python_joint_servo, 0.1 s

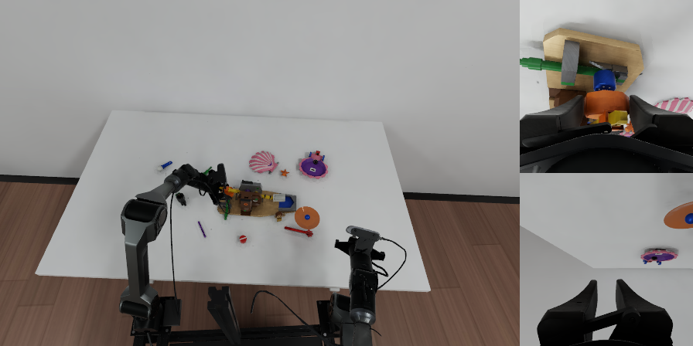R joints -15 34 -14 -4 22 5, 206 -361 175, 77 -26 -58, 29 96 -6, 19. L joints -15 122 -81 -50 44 102, 435 90 70, 19 -58 -79, 97 23 7, 48. Camera -156 -22 1053, 57 -2 -82, 1 -100 3
right.servo_j([-0.254, 0.589, -0.253, -0.070, 0.381, 0.086])
right.gripper.move(0.019)
left.servo_j([-0.257, 2.123, -1.413, -0.877, 0.774, 1.773])
left.gripper.move(0.048)

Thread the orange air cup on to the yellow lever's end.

right.gripper.move(0.018)
left.servo_j([-0.249, 2.128, -1.411, -0.908, 0.765, 1.793])
left.gripper.move(0.044)
